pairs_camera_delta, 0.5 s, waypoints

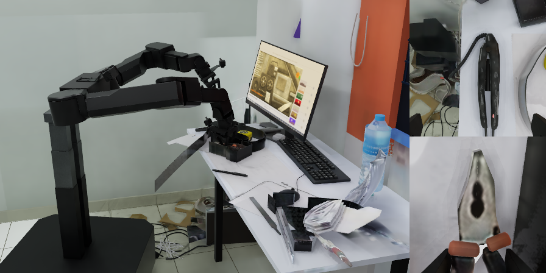R 98 33 1924, 16 86 48, 62 -46 63, 41. L 54 -223 2139, 52 73 45, 25 37 -89, 84. Camera 725, 0 -94 -34

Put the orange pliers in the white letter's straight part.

R: position x=-4 y=+12 z=+3 rotation rx=+0.5 ry=-0.1 rz=+1.2 grip=-41 | L: position x=+0 y=+0 z=+0 rotation rx=+0.0 ry=+0.0 rz=-0.1 grip=+1
